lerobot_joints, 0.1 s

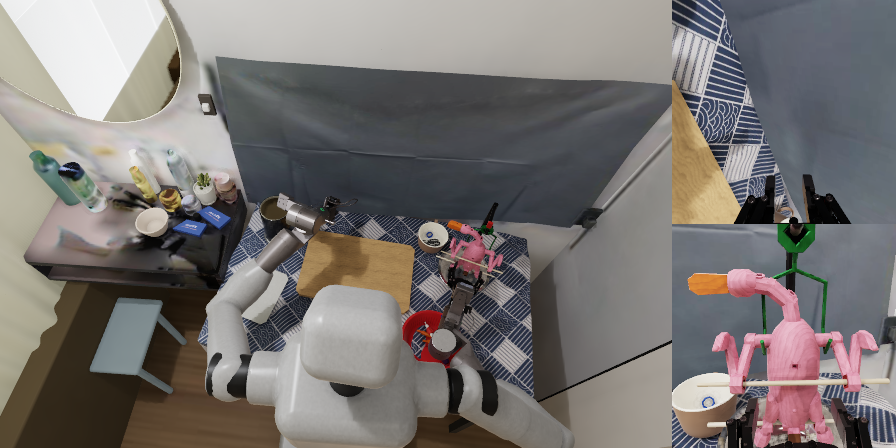R joints -19 52 -29 -115 28 -17 -64, 420 -361 134, 93 -37 1, -37 -93 1, 69. L joints -47 21 42 -92 -129 -20 66, 602 62 182, 70 -30 -65, 61 -22 76, 25. Camera -181 10 1243, 56 4 -83, 7 -100 0
{"right_j1.pos": -18.6, "right_j2.pos": 52.4, "right_j3.pos": -29.1, "right_j4.pos": -114.7, "right_j5.pos": 27.8, "right_j6.pos": -17.0, "right_j7.pos": -64.0, "right_grip.pos": 98, "left_j1.pos": -47.2, "left_j2.pos": 20.7, "left_j3.pos": 41.8, "left_j4.pos": -91.8, "left_j5.pos": -129.1, "left_j6.pos": -19.9, "left_j7.pos": 66.0, "left_grip.pos": 35}

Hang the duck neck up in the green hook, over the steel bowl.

{"right_j1.pos": -26.1, "right_j2.pos": 51.8, "right_j3.pos": -27.1, "right_j4.pos": -119.7, "right_j5.pos": 23.6, "right_j6.pos": -16.9, "right_j7.pos": -66.4, "right_grip.pos": 100, "left_j1.pos": -47.2, "left_j2.pos": 20.7, "left_j3.pos": 41.8, "left_j4.pos": -91.8, "left_j5.pos": -129.1, "left_j6.pos": -19.9, "left_j7.pos": 66.0, "left_grip.pos": 36}
